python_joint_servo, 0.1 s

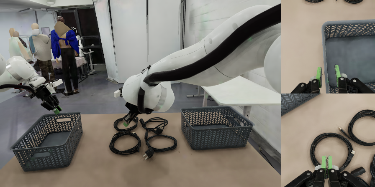R joints 31 5 7 -124 32 155 -47, 513 12 146, 25 48 -84, 88 -48 -2, 0. L joints -9 25 26 -87 -39 99 108, 656 423 152, -1 -48 -88, -99 -12 8, 28. Camera -151 -78 554, 93 2 -36, 1 -100 -3
right.servo_j([0.540, 0.079, 0.124, -2.164, 0.565, 2.709, -0.825])
right.gripper.move(0.000)
left.servo_j([-0.153, 0.437, 0.454, -1.520, -0.675, 1.720, 1.884])
left.gripper.move(0.028)

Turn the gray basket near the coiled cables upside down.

right.servo_j([0.534, 0.123, 0.136, -2.111, 0.618, 2.686, -0.894])
left.servo_j([-0.118, 0.427, 0.455, -1.522, -0.698, 1.687, 1.919])
left.gripper.move(0.000)
